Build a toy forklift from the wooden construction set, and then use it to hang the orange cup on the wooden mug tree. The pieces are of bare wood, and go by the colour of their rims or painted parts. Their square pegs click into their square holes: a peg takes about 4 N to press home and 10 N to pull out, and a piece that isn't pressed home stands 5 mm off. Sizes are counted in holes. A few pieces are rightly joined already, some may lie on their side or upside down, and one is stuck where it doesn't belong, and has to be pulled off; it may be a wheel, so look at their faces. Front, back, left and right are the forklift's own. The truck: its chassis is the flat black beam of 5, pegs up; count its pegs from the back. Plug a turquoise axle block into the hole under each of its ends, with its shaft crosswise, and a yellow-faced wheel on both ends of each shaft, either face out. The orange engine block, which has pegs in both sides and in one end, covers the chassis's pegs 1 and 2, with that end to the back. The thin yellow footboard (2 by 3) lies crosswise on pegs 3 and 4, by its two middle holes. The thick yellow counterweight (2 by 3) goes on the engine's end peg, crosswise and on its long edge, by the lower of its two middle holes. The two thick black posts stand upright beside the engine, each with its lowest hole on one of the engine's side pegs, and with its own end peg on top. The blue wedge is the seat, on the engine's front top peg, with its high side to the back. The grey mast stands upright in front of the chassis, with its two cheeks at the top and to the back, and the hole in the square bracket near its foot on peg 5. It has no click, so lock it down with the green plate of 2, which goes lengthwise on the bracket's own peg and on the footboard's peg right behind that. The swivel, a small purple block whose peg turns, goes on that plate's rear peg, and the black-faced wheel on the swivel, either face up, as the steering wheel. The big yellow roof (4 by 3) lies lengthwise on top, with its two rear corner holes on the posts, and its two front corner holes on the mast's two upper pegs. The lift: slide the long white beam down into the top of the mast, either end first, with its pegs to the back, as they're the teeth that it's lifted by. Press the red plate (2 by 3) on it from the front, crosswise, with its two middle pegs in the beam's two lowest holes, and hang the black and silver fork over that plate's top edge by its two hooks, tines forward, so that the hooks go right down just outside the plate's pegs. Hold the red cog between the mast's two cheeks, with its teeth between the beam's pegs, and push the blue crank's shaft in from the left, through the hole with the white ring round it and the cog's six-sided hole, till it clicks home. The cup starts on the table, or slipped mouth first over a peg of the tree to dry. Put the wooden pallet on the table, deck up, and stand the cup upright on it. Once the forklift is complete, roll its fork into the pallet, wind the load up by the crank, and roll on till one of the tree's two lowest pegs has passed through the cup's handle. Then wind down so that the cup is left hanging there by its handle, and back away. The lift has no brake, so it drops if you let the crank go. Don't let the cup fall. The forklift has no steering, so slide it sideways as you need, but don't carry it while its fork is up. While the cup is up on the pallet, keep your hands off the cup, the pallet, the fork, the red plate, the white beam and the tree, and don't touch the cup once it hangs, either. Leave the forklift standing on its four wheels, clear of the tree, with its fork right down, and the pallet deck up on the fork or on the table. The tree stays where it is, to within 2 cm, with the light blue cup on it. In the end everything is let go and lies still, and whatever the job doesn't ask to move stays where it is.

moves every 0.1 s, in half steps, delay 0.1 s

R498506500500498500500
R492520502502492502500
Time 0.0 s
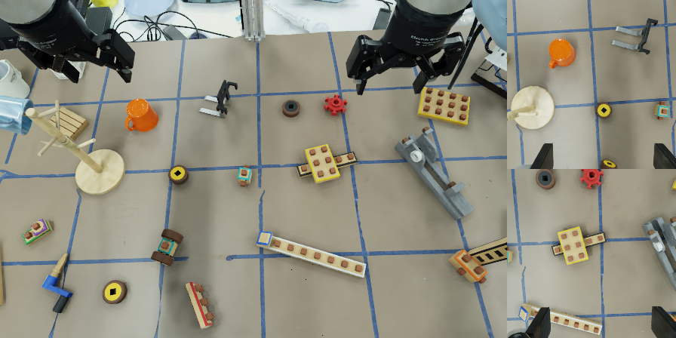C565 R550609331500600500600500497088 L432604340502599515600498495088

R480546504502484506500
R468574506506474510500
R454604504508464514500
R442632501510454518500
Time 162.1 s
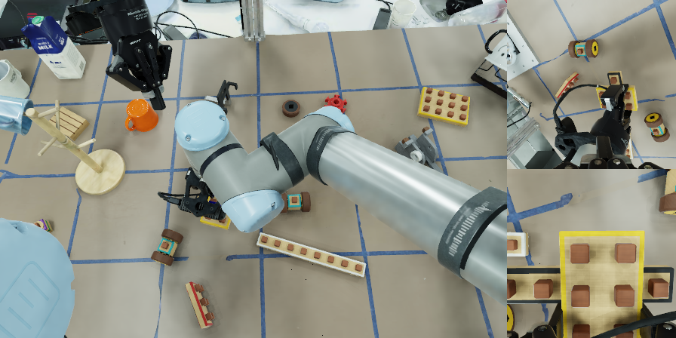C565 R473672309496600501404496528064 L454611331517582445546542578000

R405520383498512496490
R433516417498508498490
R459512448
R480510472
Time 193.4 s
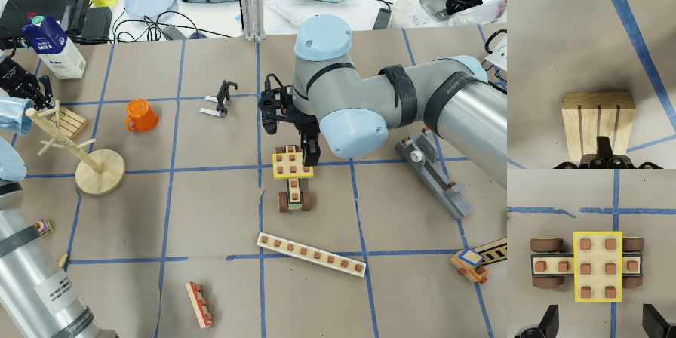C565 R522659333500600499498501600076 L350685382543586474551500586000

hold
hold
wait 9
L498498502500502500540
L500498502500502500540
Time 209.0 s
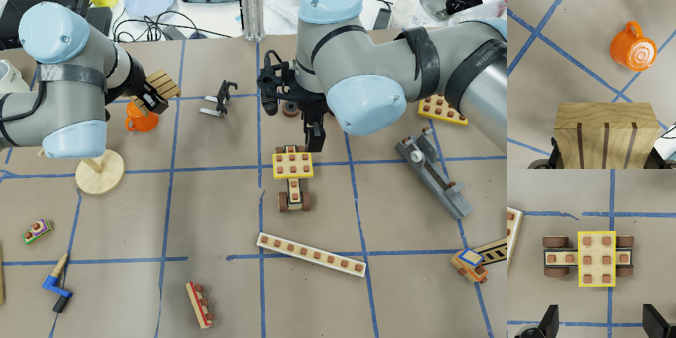C565 R522644333500600499498501600076 L440642360507591541433473569069

L551588401506466490490
L531556434504478492490
L518532460502488496490
L508518480502494498490
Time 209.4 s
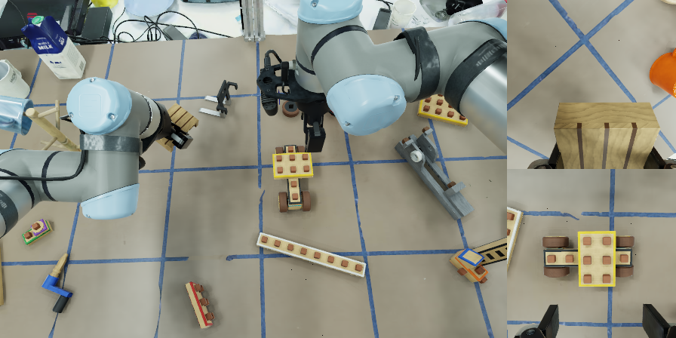C565 R522644333500600499498501600076 L447654347504589545422475557069

L502508490
L500504496
hold
hold
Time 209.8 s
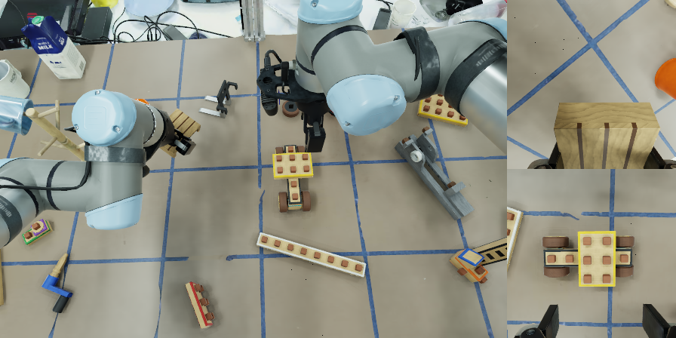C565 R522644333500600499498501600076 L448656345504589545421475556069

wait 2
L494510506500494498490
L478538518500482492490
L454576532502464484490
L424618543502444474490
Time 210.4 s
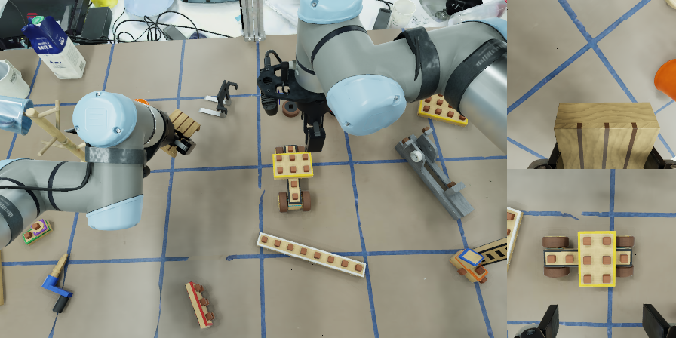C565 R522644333500600499498501600076 L447657346504589546419476553069

L402650547504426468490
L386670541504416462490
L382672531506414462490
L392656519506422464490
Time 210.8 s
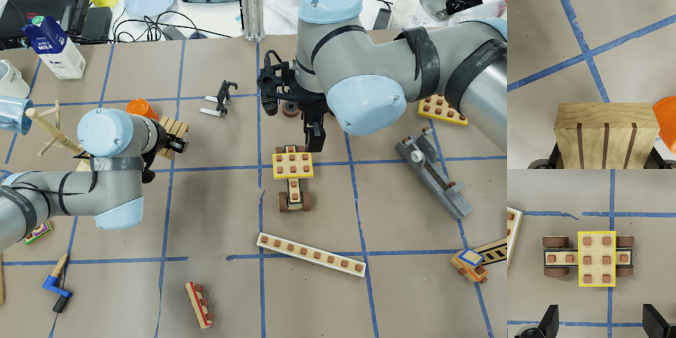C565 R522644333500600499498501600076 L437673351501588548405486529069

L414622509504438472490
L442582503502460480490
L466548500502476488490
L482526500500488494490
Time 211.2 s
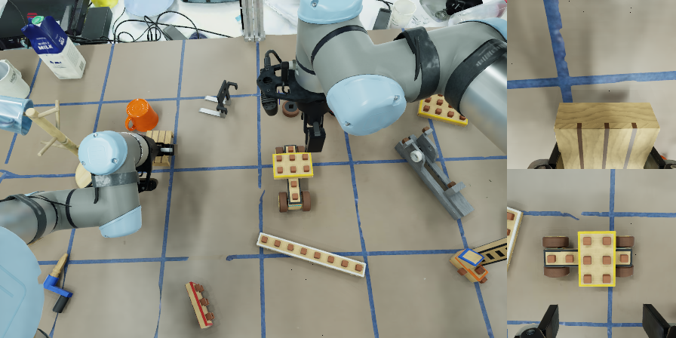C565 R522644333500600499498501600076 L426688353499587550400498502069

L490514500500494496490
L496508500
L498506500
L498504500
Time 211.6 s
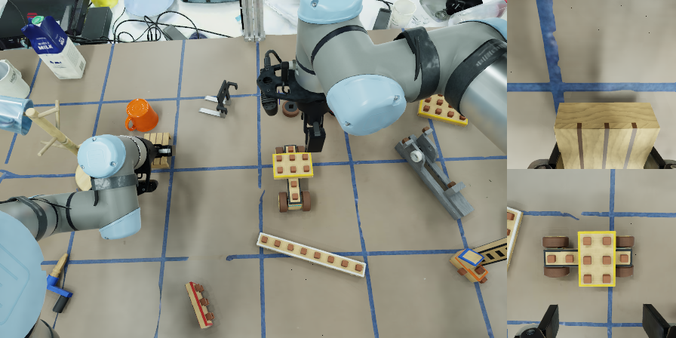C565 R522644333500600499498501600076 L425690353499587550400500498069

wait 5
L500502500
hold
L500504500
L500506500
L500508500
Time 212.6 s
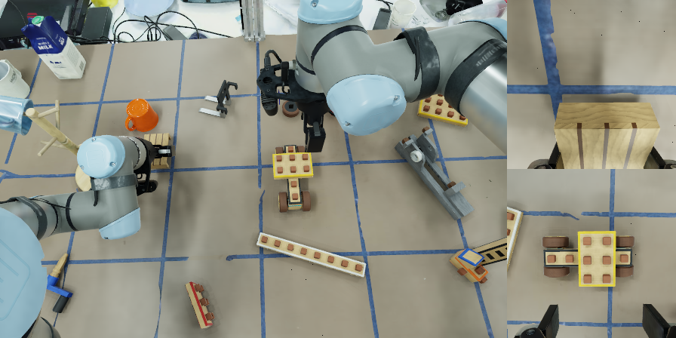C565 R522644333500600499498501600076 L424691353499587550400500498069

L502508500
L502508500
L502508500
L502508500
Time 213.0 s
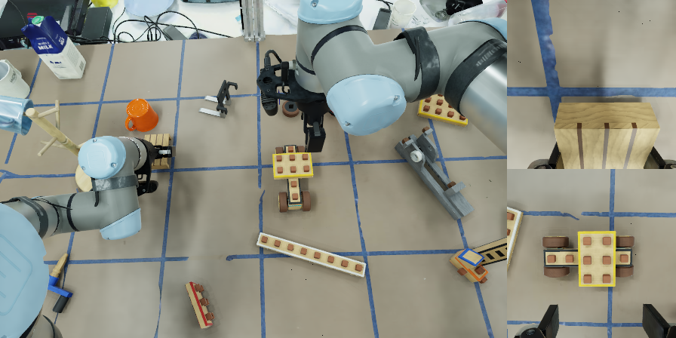C565 R522644333500600499498501600076 L424692353499587550400500498069

L502508500
L502508500
L500508500
L500508500
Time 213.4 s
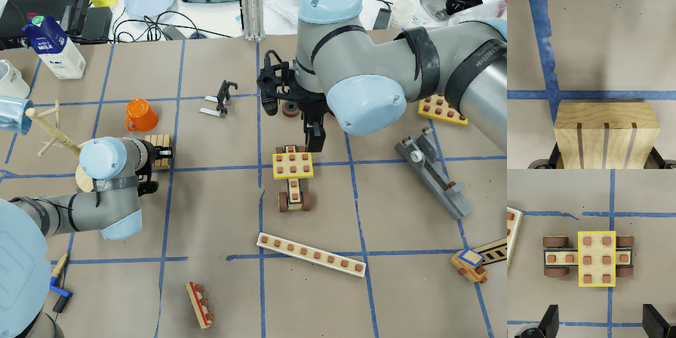C565 R522644333500600499498501600076 L424693353499587550400500498069

L500508500
L500508500
L500508500
L502508500
